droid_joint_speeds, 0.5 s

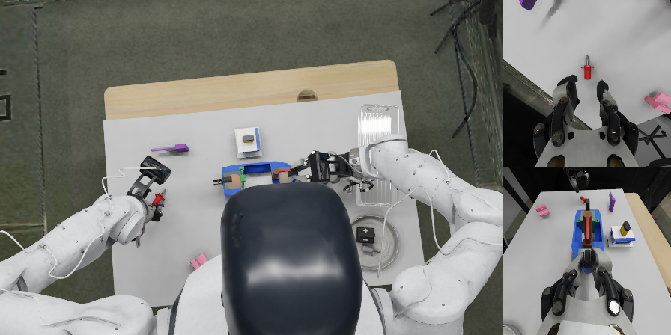R joints -42 -47 -3 -62 -73 -36 -43, 321 -96 99, -1 94 -34, 100 1 0, 11. L joints 50 -29 -5 -102 32 12 -34, 284 263 59, 23 -18 -96, -61 -79 0, 33. Camera 93 29 1625, 16 -1 -99, -9 -100 0

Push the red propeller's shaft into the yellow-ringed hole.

[0.00, 0.00, 0.00, 0.00, 0.00, 0.00, 0.00, 1.00, 0.02, -0.10, 0.01, 0.13, 0.02, -0.02, 0.04, 0.72]
